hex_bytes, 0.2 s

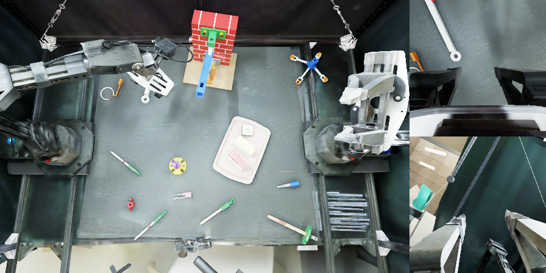R 188 305 96, -77 -48 -42, -12 -53 84, 41. L -152 715 324, 3 99 12, 83 4 -56, 45. Camera 877, 1 97 23, 100 -1 0

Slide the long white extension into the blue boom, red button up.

7E88008037FF7F580250E9157518BA80985672441C
